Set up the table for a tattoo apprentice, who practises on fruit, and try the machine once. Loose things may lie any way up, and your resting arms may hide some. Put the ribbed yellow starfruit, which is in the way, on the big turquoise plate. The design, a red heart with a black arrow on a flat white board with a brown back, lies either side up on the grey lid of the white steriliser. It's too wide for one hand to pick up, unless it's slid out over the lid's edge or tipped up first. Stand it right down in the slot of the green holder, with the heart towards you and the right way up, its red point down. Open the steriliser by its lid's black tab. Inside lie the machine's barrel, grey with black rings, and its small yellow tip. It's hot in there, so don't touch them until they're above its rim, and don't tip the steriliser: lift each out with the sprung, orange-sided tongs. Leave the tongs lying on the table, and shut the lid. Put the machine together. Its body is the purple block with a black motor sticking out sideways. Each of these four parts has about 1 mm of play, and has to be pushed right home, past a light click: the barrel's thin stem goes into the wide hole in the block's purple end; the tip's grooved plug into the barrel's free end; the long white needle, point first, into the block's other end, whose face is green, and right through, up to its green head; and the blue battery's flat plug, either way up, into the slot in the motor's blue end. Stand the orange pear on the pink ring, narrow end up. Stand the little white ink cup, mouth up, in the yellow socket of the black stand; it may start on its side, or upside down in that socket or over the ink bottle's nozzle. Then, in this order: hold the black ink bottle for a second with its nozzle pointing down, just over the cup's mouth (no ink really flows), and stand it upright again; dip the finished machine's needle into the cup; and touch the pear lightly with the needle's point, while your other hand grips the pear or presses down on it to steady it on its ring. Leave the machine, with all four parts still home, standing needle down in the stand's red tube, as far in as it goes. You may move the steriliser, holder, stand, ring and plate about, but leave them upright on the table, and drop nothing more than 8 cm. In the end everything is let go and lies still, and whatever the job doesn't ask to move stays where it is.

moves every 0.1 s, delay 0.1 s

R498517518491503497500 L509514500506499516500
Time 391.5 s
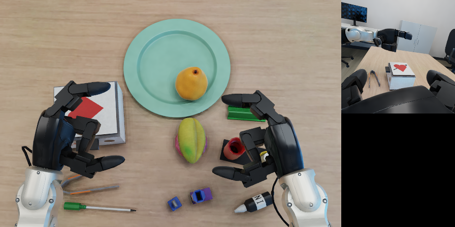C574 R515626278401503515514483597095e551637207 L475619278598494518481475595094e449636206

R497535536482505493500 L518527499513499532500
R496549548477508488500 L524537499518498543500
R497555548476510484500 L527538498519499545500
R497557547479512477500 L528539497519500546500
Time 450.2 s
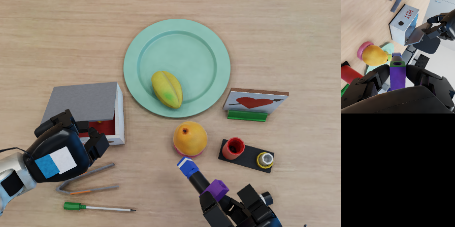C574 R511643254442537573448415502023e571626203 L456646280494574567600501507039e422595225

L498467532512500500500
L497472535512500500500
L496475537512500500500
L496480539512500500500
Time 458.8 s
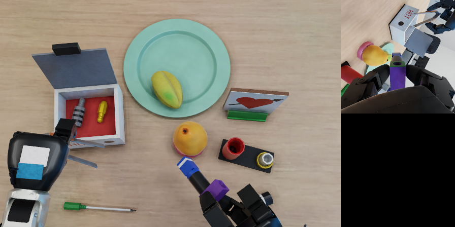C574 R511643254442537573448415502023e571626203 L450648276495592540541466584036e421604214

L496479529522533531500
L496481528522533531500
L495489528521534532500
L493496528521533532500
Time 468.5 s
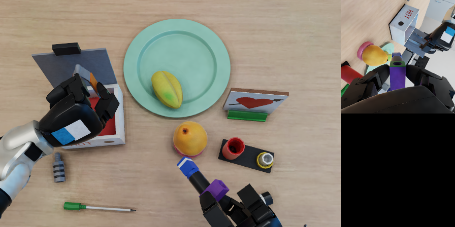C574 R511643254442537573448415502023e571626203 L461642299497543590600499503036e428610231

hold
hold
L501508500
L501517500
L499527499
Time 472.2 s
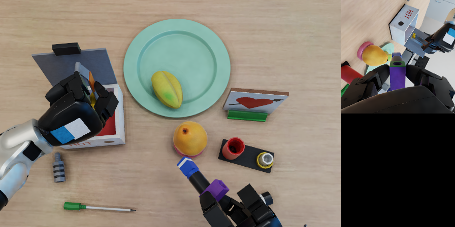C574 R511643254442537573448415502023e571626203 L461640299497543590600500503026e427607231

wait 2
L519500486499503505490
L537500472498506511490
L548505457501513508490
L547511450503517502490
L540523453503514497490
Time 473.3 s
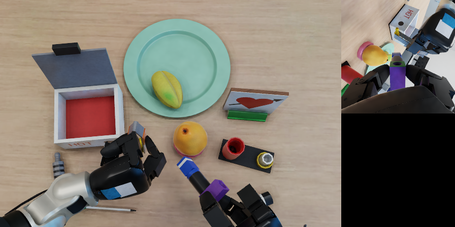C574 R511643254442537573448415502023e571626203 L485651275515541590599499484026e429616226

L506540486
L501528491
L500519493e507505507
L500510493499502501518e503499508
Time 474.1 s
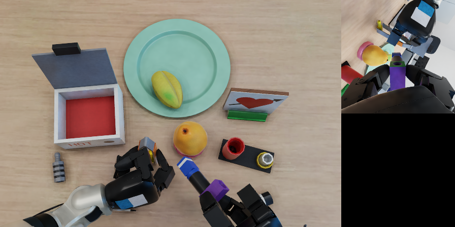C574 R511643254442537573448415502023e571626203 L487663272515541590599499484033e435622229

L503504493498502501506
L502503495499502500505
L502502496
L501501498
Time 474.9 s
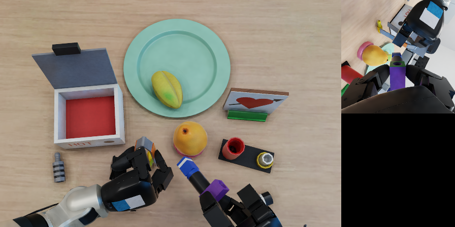C574 R511643254442537573448415502023e571626203 L486658271514546588599498485037e432618229

L486513490462473480500
L483515491461472480500
L484515491461471480500
L484515491461471480500
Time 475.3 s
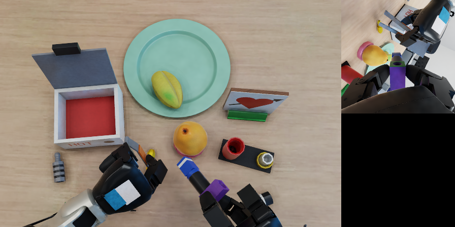C574 R511643254442537573448415502023e571626203 L481662268503578562595479522037e429616226

L484515491461472480500
L483515491461472480500
L484515491461472479500
L485515491461471479500
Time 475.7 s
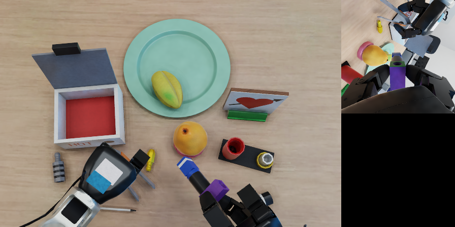C574 R511643254442537573448415502023e571626203 L475668265508598519576482563037e427614224

L487520494468476483500
L489524496476481487500
L493521499487489493500
L495516501495495497500
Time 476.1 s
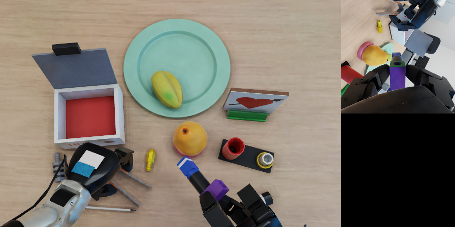C574 R511643254442537573448415502023e571626203 L470675263524596487554498584037e428615224

L496508502499498499522
L497503502500499500522
L499500502500500500518
L499500502500500500512
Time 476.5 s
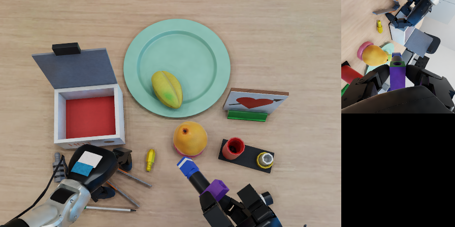C574 R511643254442537573448415502023e571626203 L470679263526595484552500586048e429617224

L499500502501499500509
L499499501501499500507
L500499502501499500506
L500499501500500500506
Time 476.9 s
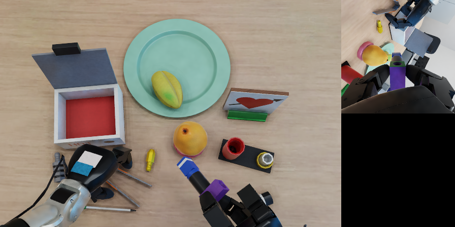C574 R511643254442537573448415502023e571626203 L470679263526595485551500586053e429617224

L499500501500500500506
L496485502500500500505
L493469505501500500505
L493453513511505504505
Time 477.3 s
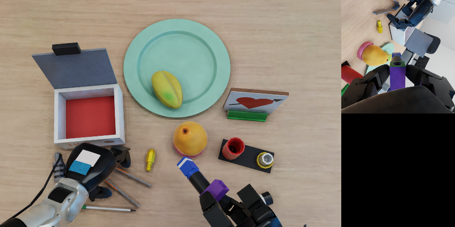C574 R511643254442537573448415502023e571626203 L469678263525596485551500586053e428616224

L494446519520509507505
L493440527531514512505
L494436533538516514505
L494435535541518515505
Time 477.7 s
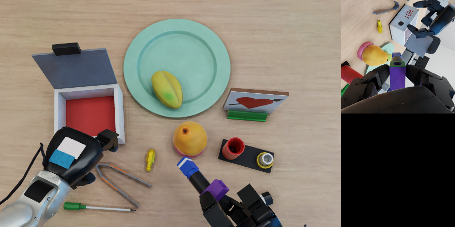C574 R511643254442537573448415502023e571626203 L464660269517599502558488580053e423604223

L493435535542518516505
L491440538541519518506
L490445541539520521506
L485459547534521527507
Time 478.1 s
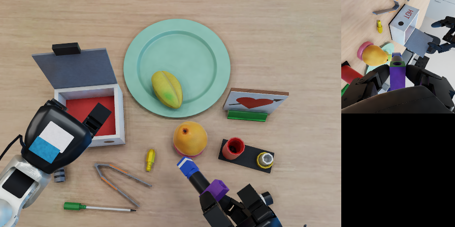C574 R511643254442537573448415502023e571626203 L462635283505585553580465549054e422594224

L481472551530520532507
L478483554527519535508
L475489554525518537507
L479497534515510526506
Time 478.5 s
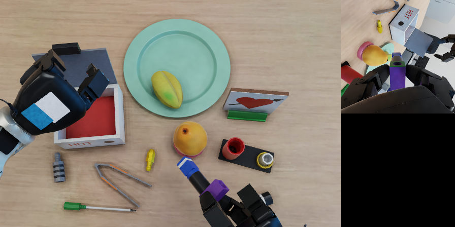C574 R511643254442537573448415502023e571626203 L459624301499557582598483513056e424596230

L483502514505503513506
L492501502501500504505
L497497502501499501505
L498496502501499500505
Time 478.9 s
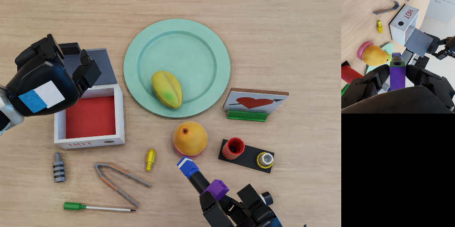C574 R511643254442537573448415502023e571626203 L455626306495550587600500506057e426598235

L498496503501499499505
L498496502501499499505
L499496502502500499505
L500496501501500499505
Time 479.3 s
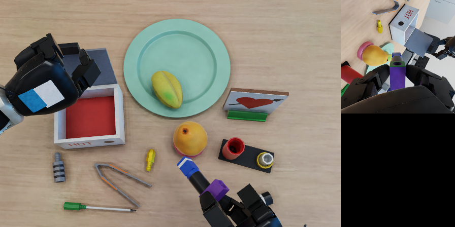C574 R511643254442537573448415502023e571626203 L455626307495550587600500506057e426598235

L500497501501500500505
L500499501500500500505
L499500501500500500505
L500500500500500500505
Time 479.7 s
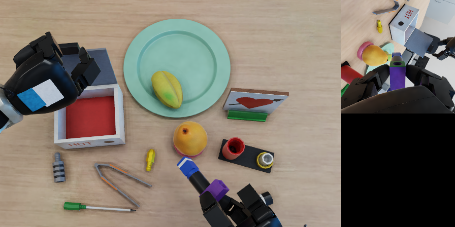C574 R511643254442537573448415502023e571626203 L455625307496549587600499506057e426598235

L501500499500500500505
L501501500500500500505
L500501500500500500505
L499501500500500500505
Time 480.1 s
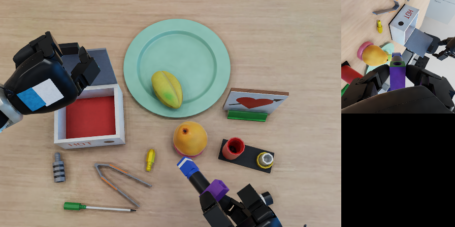C574 R511643254442537573448415502023e571626203 L455624307495549587600499506058e427598236

L500501500500500500505
L499507506500500500505
L499514513500500500505
L497516516500500501505
L495515515500499502505
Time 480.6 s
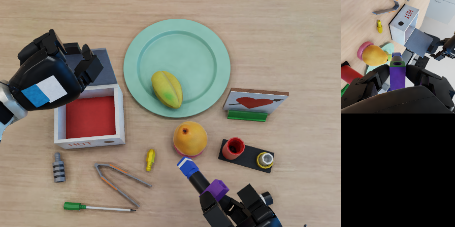C574 R511643254442537573448415502023e571626203 L456627310497549587600497505058e428600238

L495511510
L496507506
L498503502500500501468
L500501501500501501468
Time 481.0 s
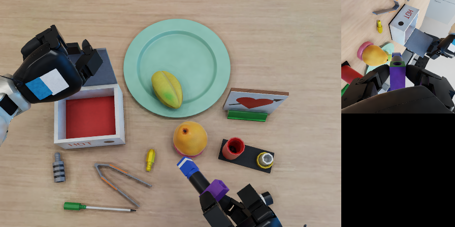C574 R511643254442537573448415502023e571626203 L454631313495548587600498507058e431603241

L501501500500501501477
L501501500500501501488
L501501500500501501488
L501501500499501501488
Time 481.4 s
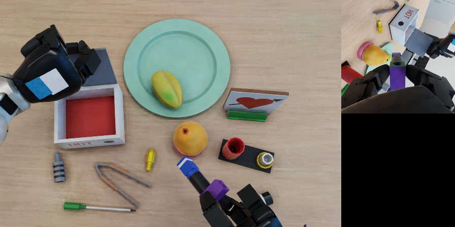C574 R511643254442537573448415502023e570626203 L454631314495548587600498507043e431603241

R499484508493505514490 L502499490497501500490
R499469515485510529490 L503498480494500500490
R499459521478512539490 L506500468491500499490
R500458522476511541490 L506503461489500498490
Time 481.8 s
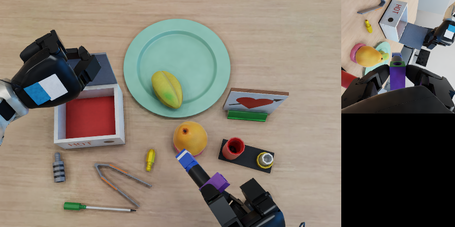C574 R511636257441532574467407514023e569627202 L454630309495551586600500506043e429600238

R501465518472499535490e498501496 L507508458488500497490
R502472514469487529490e510492503 L507512458488500497490
R502479509468475523490 L506518461488499497490
R501481508468470522490 L506522462488499498490
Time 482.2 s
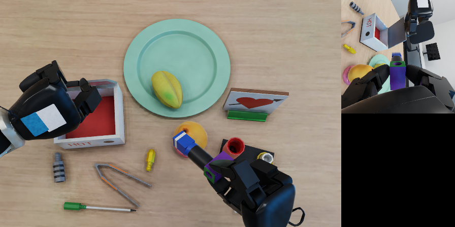C574 R513626264427530562503412547023e570626202 L455632295496562579600499505043e424595230

R501481507469467521490 L505528465487499498490
R502481508470468522490 L504532466486499499490
R503482509470469521490 L503537470486499499490
R504482510469469521490 L503542471486499499490
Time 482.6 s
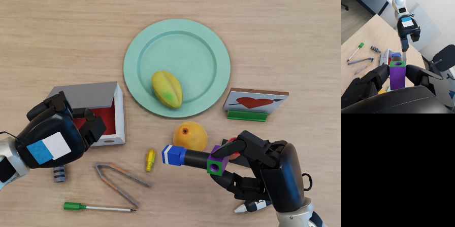C574 R512622266405525516497437577023e578618210 L457640284497571570600499506044e422594225

R506482510469469521490 L501543479487499499490
R507483511469469521490 L499543483488499499490
R507484511470469520490 L498537489490499500490
R507486511470470519490 L497531492492499500490
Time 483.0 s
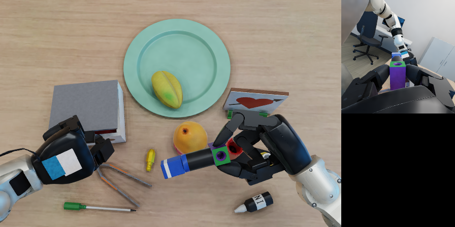C574 R512618268404498472474466590023e579616219 L458654277498581559600498506044e423600226

R507492509468472521490 L496525494494499501490
R507497507467474523490 L496521496495500501490
R507506504466479527490 L496513497497500501490
R506512503466483530490 L496508497
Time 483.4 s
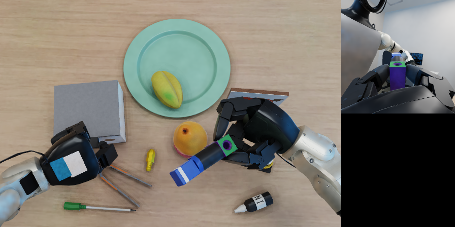C574 R512616268421464450451487586023e575618227 L458662276499584554600497506045e424605227

R506517501466487531490 L496504497498499501525
R507519501466488530490 L497503496498499501525
R508520500466488530490 L498503496498499501518
R507520499466487531490 L499502496499500501513
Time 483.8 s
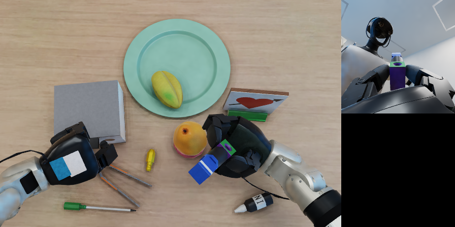C574 R513622267458417465435501576023e565628227 L458663276498585553600498507053e424605227

R506513501477492520490 L499502497499500501509
R505505502490497509490 L499502498499500500507
R504499503498500503490 L498486492500500500506
R503498503 L498472485501500500506
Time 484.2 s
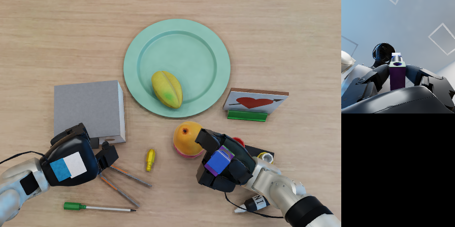C574 R515626267480403484428504569023e560631227 L457663275497585552600499507059e424604226

R503498503 L483481476505499499496
R502497502 L467499471509498498500
R501497502 L458527472504493499481
R501498502 L456543476497489500482
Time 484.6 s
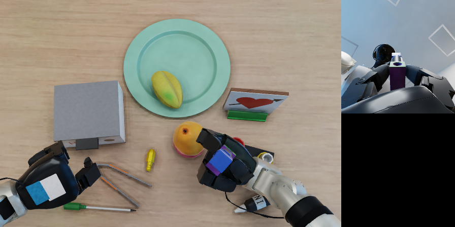C574 R515626267481403485428504569023e560631227 L448660266496583555600498509057e421599221

R501498501 L471533487495491500487
L482515493497495501495e502511494
L494503496e500503495
L498501499
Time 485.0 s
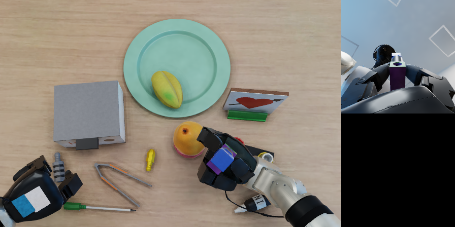C574 R516626268481403484428503570023e560631227 L439670261492585552598498519044e422605219

hold
hold
L500501498
L500501498
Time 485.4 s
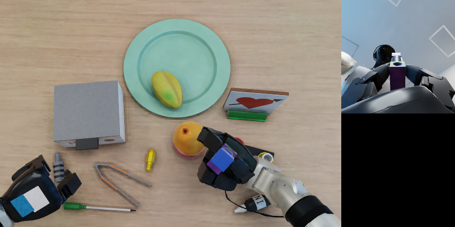C574 R516626268481403484428503570023e560631227 L439669262492585552598498519044e422605218

hold
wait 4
L500509504
L499518508
L497521511
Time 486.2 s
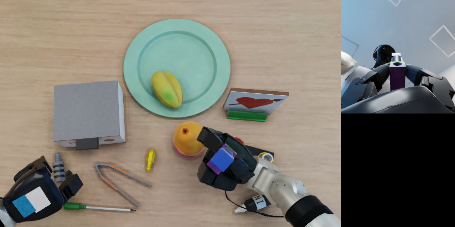C574 R516626268481403484428502569023e560631227 L440671262493585552598497518043e423607219

L494519509
L494513506
L495509503
L497504502499500501464
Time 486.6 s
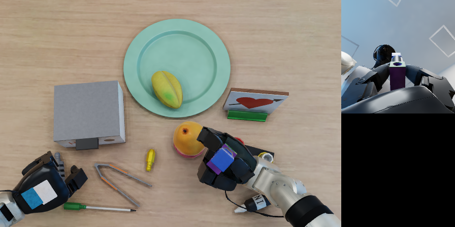C574 R516626268481403484428502569023e560631227 L439678265493585552598497518043e426614221

L499501502500500501464
L499499501500500501475
L499499501500500501488
L499499501500500501488
